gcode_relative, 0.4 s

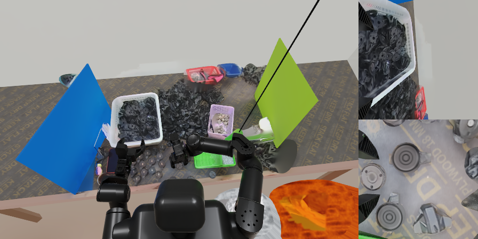R 394 -13 18, 1 0 -100, 20 -98 0, 54. L 480 228 229, 96 -14 -24, -15 -99 0, 94. Camera -84 1 1217, 56 -2 -83, -5 -100 -1

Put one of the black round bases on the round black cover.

T1 G91 G1 X-1.1 Y-0.5 Z-7.1 A0.0 B0.0 C0.0 S55.1
